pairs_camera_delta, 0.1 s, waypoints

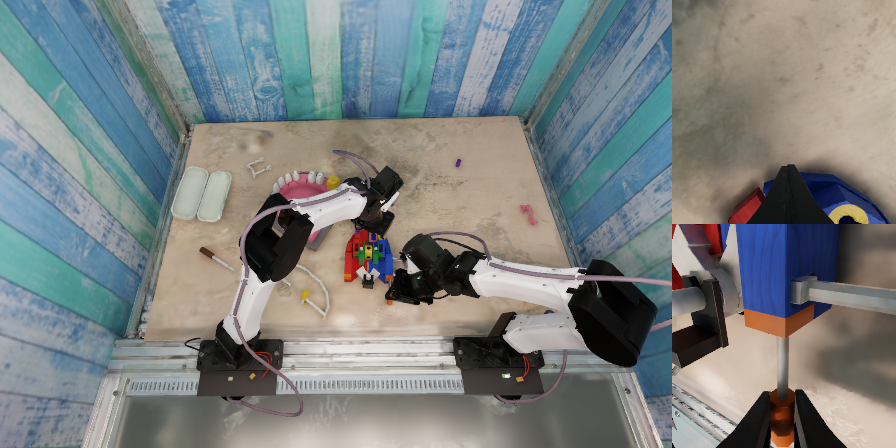R 138 179 922, -53 40 74, 85 31 44, 13. L 111 4 1029, 22 26 94, 84 44 -32, 0. Camera 924, -2 -50 -86

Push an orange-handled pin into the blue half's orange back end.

R: position x=-2 y=-29 z=+10 rotation rx=+3.8 ry=+1.0 rz=+1.9 grip=-5 | L: position x=-4 y=+14 z=+1 rotation rx=-2.4 ry=-0.5 rz=+0.9
